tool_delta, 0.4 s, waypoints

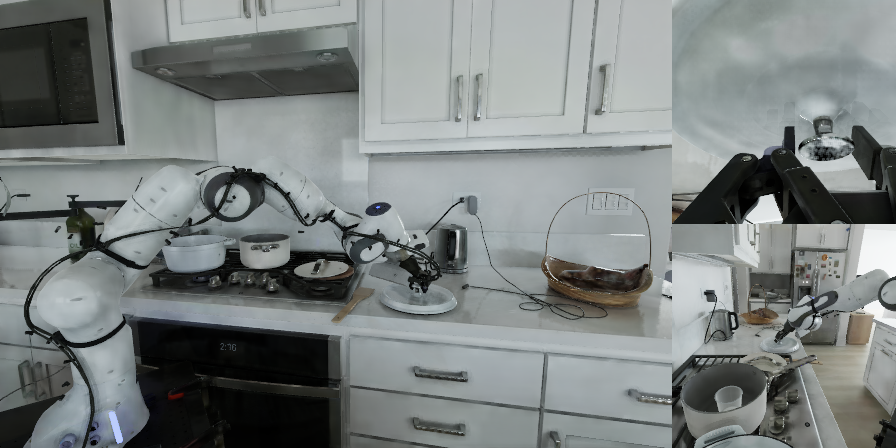R 264 360 1023, 44 81 40, -67 0 74, 43. Camera 398, 0 14 99, 100 1 0

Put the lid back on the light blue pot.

R500499498499500499458
